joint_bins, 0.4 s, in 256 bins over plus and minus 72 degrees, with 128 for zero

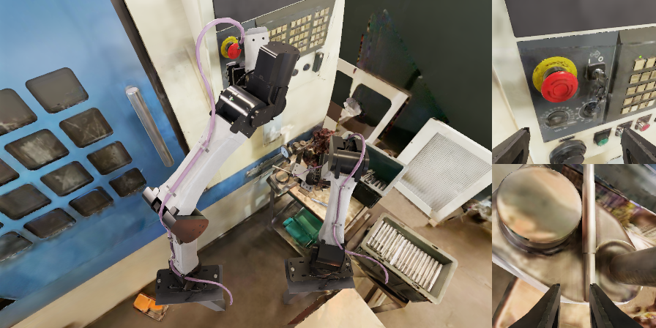R joints -17 139 57 19 -34 -74, 416 -241 61, 52 42 -74, 82 -50 29, 20. L joints -49 105 135 -49 -58 -16, 386 -20 688, 97 17 -17, 18 -98 0, 66. Camera -145 14 1046, 56 -2 -83, -8 -100 -3

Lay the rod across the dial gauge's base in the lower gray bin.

130 130 130 130 129 130 60 128 128 128 128 128 128 188
